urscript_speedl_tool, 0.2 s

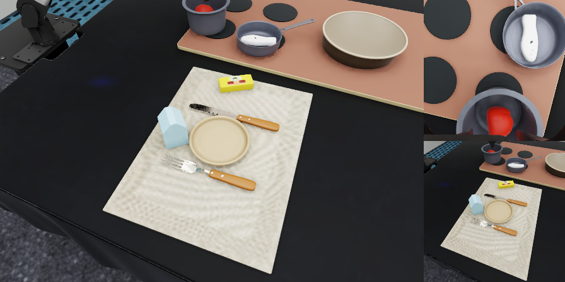R -17 356 740, 31 95 -5, -18 1 -98, 60. Camera 468, -1 82 58, 100 2 0

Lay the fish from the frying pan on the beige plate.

speedl(in_tool([0.107, 0.056, -0.111, 0.00, 0.43, -0.04]), a=5)
rq_move(51)
